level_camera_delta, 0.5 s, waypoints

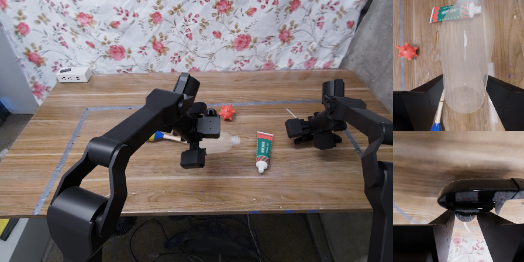R 385 600 567, 1 86 51, -99 8 -10, 28. L 14 517 438, 41 87 27, -6 32 -94, 54. Camera 637, -1 73 69, 100 2 0

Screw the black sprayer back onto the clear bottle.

R498498500500499500472 L501497500502500500489
